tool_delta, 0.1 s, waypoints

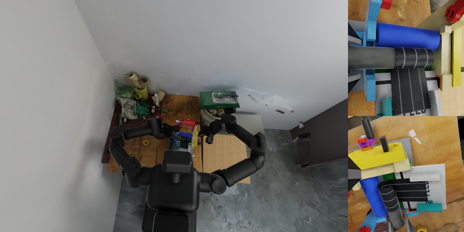R 234 1189 452, -50 87 0, -81 -46 36, 0. L 24 1258 462, 48 87 -10, -18 -1 -98, 42. Camera 1424, 2 88 47, 100 -2 0

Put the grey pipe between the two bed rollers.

R493494485498502507536 L495500497500499499501
